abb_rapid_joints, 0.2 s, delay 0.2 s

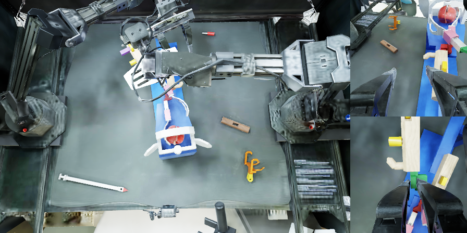R joints -3 22 -22 -21 75 60, 91 48 202, 36 22 -91, 51 -86 -1, 8. L joints 39 48 -40 -67 99 107, 164 -51 184, -85 -39 -36, -38 92 -9, 44. Camera -198 -18 812, 25 -1 -97, -2 -100 1
T_ROB_R: MoveAbsJ [-3.1,22.2,-22.0,-20.9,75.0,60.2], vmax, fine, tool0;
T_ROB_R: g_MoveTo 7.8;
T_ROB_L: MoveAbsJ [38.8,47.6,-39.6,-66.8,98.8,107.0], vmax, fine, tool0;
T_ROB_L: g_MoveTo 44.1;

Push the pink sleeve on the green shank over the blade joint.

T_ROB_R: MoveAbsJ [-1.3,21.5,-20.5,-21.9,75.6,64.9], vmax, fine, tool0;
T_ROB_R: g_MoveTo 0.0;
T_ROB_L: MoveAbsJ [38.9,47.2,-39.0,-66.8,98.7,106.9], vmax, fine, tool0;
T_ROB_L: g_MoveTo 44.5;
